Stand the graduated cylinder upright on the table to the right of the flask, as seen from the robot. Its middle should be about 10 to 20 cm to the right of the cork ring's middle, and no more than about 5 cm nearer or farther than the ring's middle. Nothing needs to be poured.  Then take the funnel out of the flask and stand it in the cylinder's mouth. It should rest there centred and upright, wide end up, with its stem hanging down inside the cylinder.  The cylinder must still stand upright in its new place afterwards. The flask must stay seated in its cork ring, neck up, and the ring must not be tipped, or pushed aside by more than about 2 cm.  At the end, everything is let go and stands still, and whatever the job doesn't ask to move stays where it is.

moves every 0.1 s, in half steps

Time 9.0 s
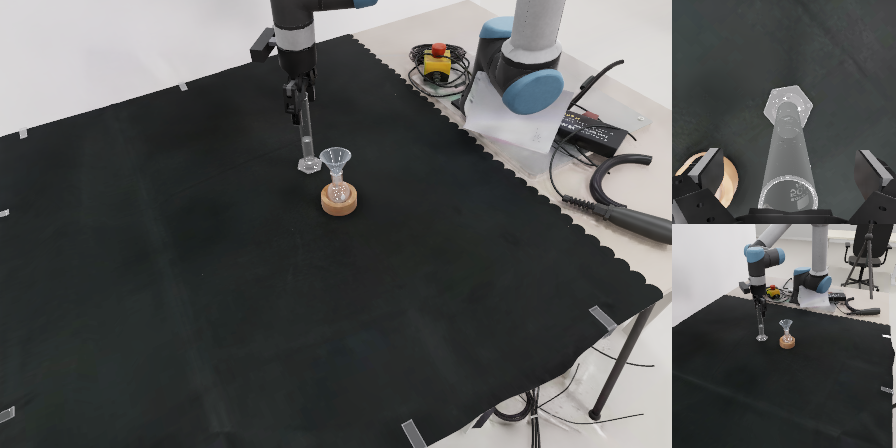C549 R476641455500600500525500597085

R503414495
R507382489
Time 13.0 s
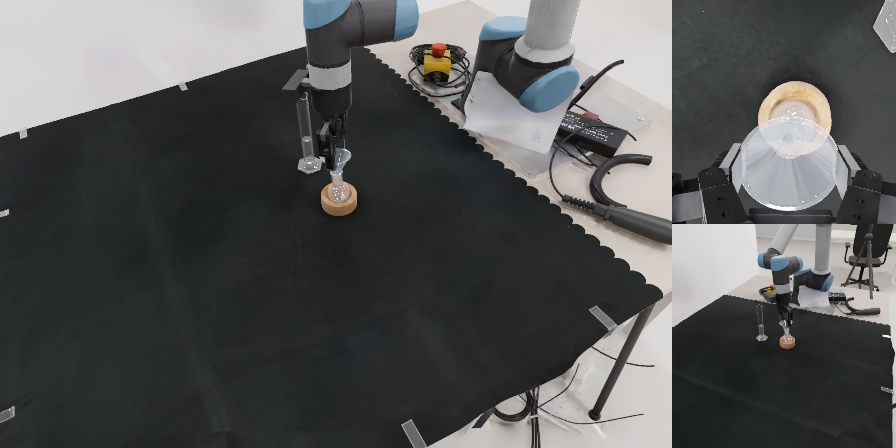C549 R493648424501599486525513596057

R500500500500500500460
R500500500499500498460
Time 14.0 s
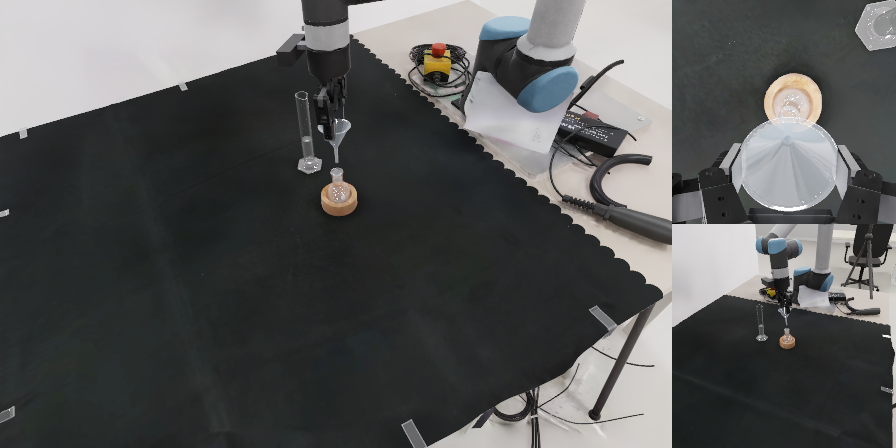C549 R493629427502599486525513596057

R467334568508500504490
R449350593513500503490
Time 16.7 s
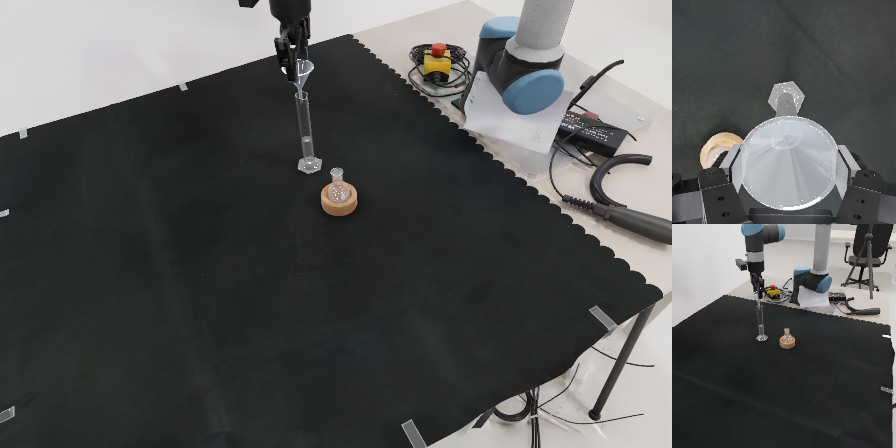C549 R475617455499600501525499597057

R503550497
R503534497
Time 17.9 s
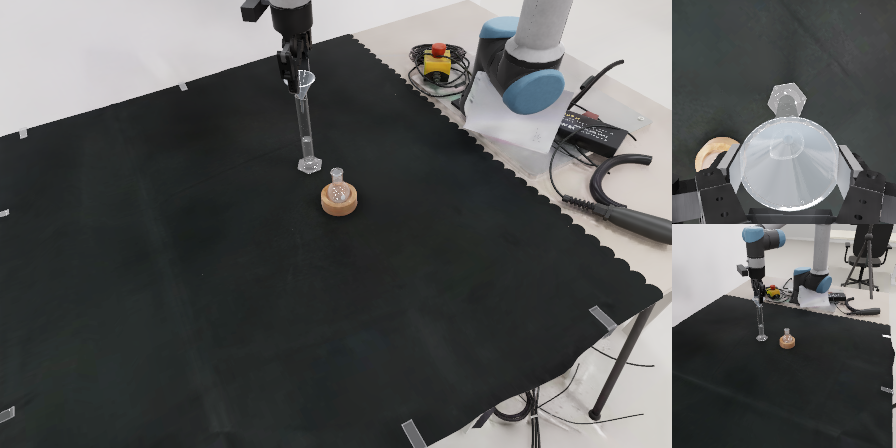C549 R475622455499600501525499597067

R503478500499500498526
R501456502500500500511
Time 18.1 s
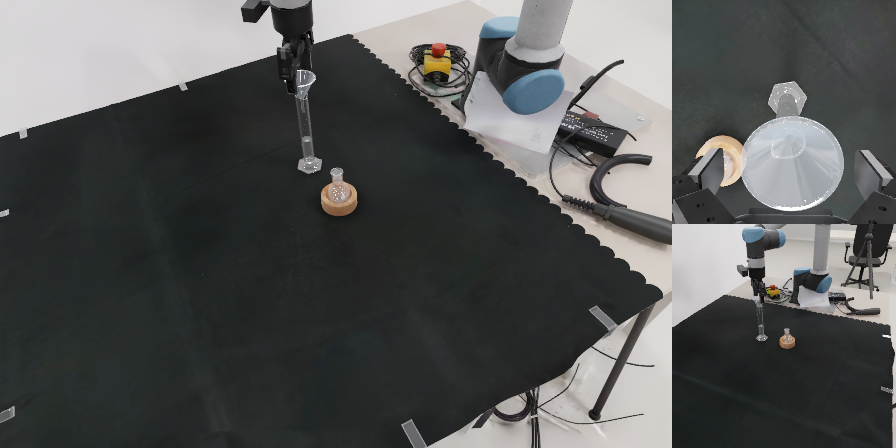C549 R476622454500600501525499597084

R500422500
R498392501
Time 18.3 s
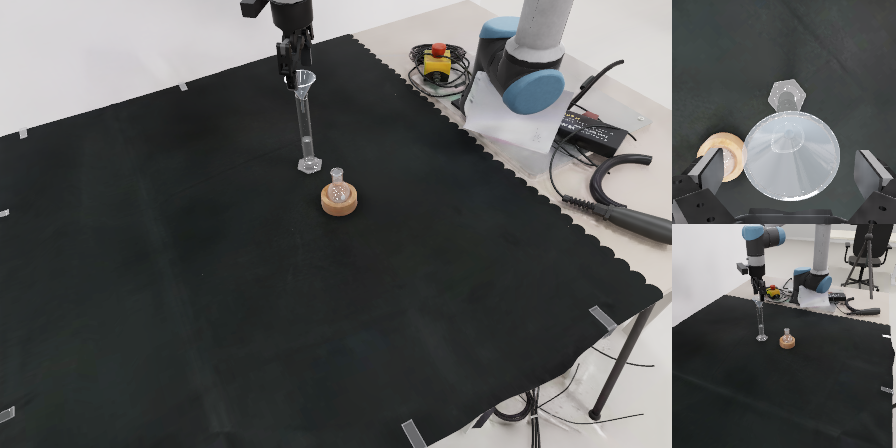C549 R476620454500600501525499597085

R497382500
R497378500
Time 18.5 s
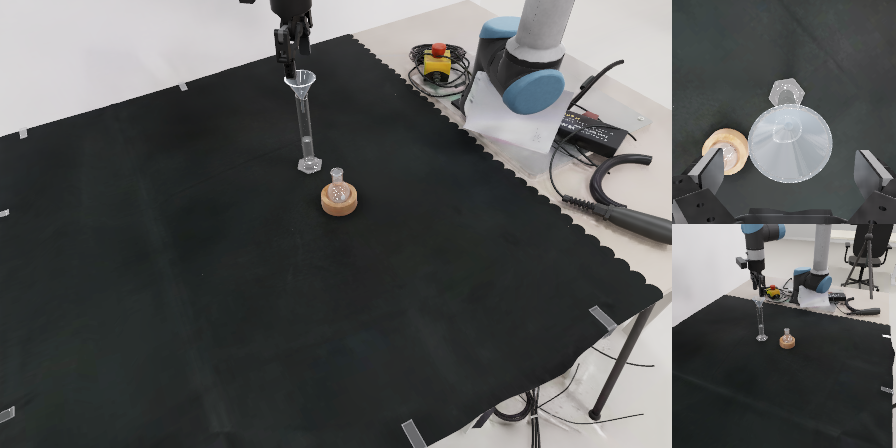C549 R476613454500600501525499597085

R497396500
R500412500
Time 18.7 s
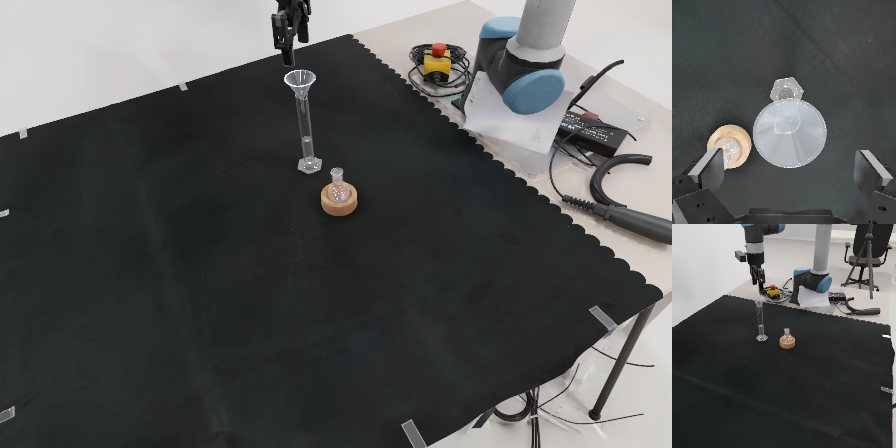C549 R476608454500600501525499597085

R500438500
R500458500
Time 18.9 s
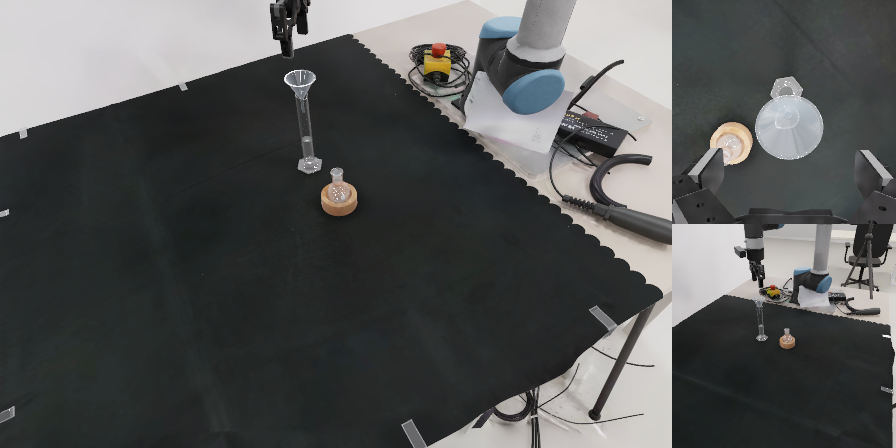C549 R476603454500600501525499597085

R500472500
R498482501
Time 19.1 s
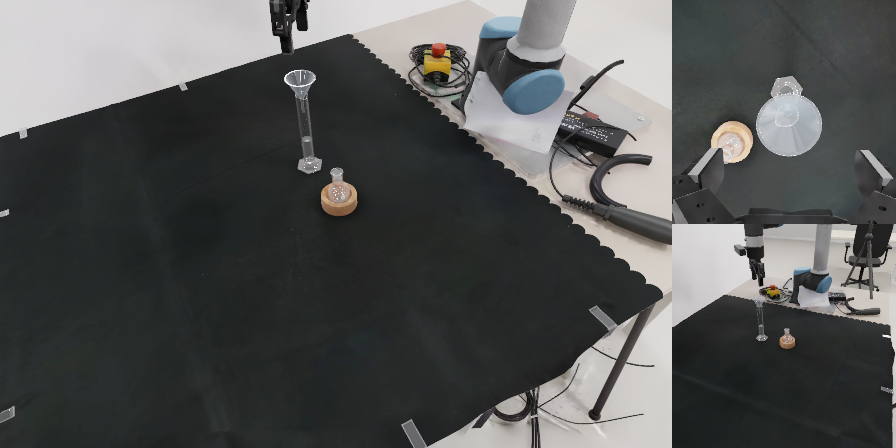C549 R476601454500600501525499597085

R498486501
R498492501
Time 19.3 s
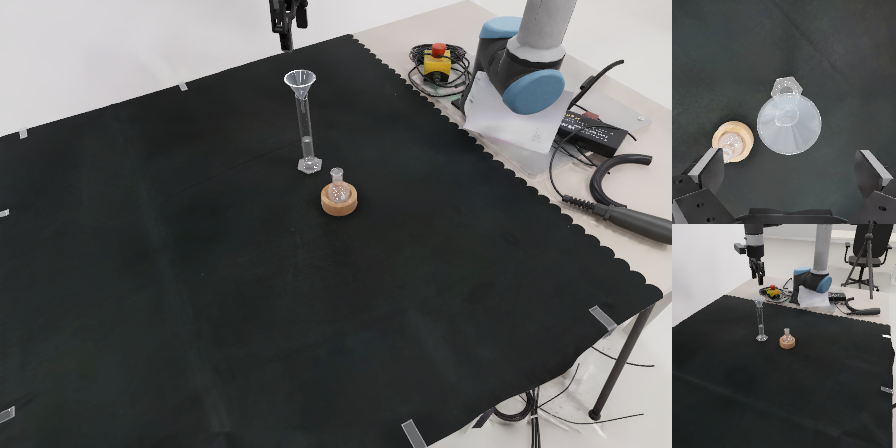C549 R476600454499600501525499597085

hold
hold
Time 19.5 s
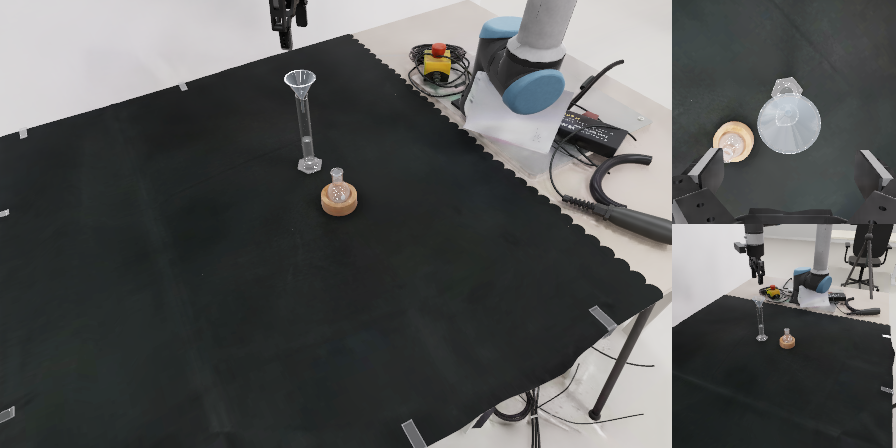C549 R476599454499600501525499597085

hold
R500504500
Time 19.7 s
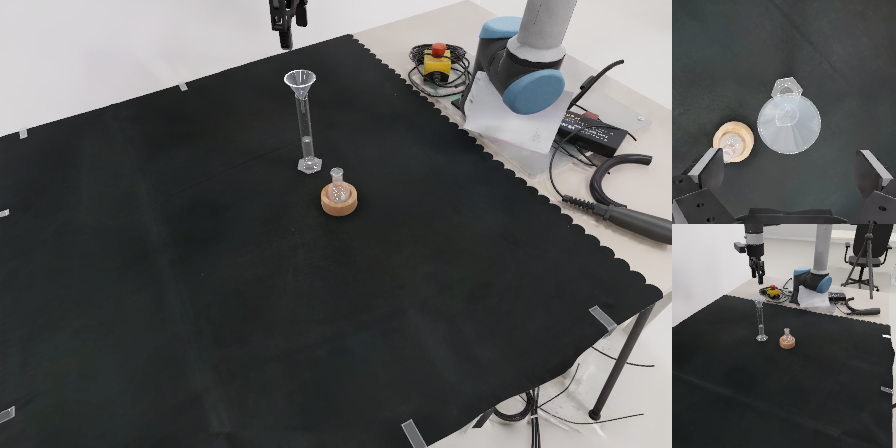C549 R476599454499600501525499597085

R500504500
R500504500
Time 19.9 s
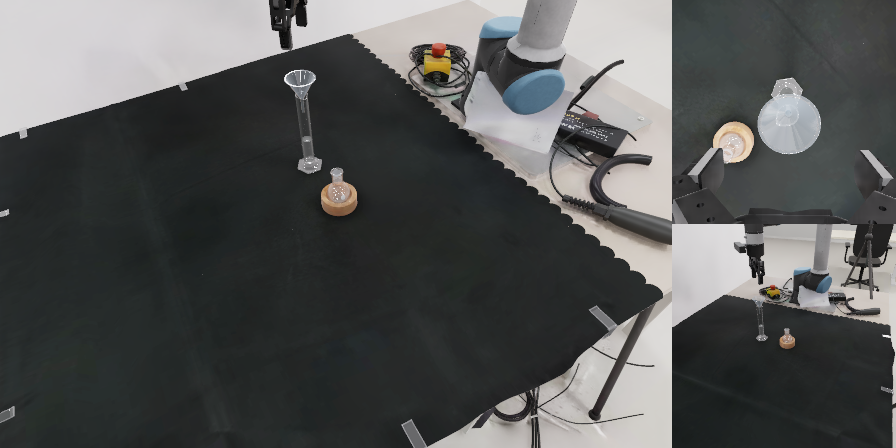C549 R476599454499600501525499597085

R500504500
R500504500
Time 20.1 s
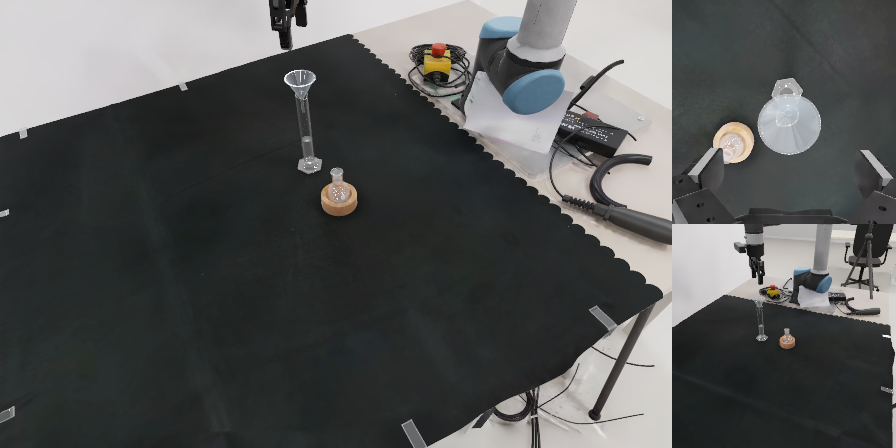C549 R476599454499600501525499597085

hold
hold
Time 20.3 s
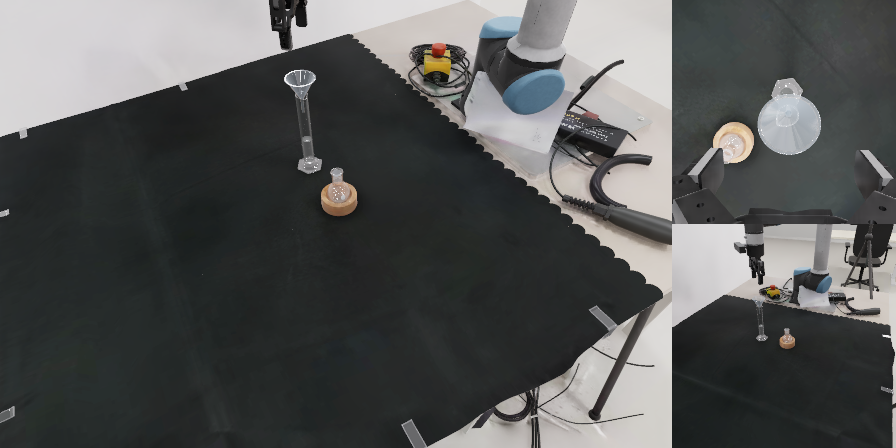C549 R476600454499600501525499597085

hold
hold
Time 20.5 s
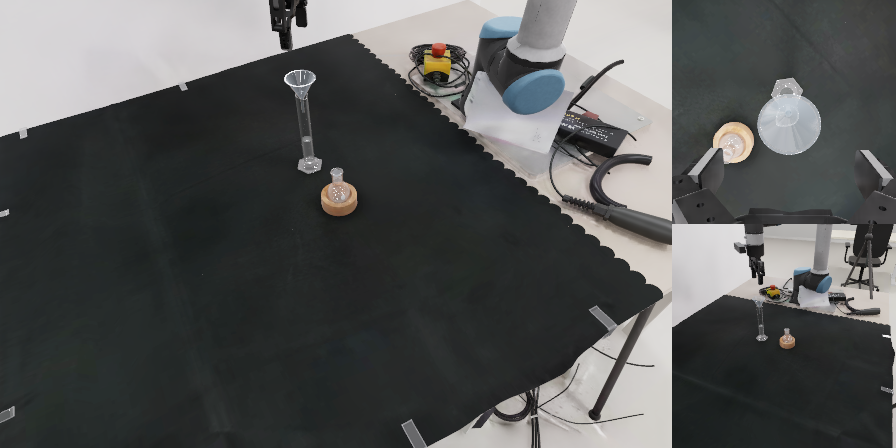C549 R476600454499600501525499597085

hold
hold
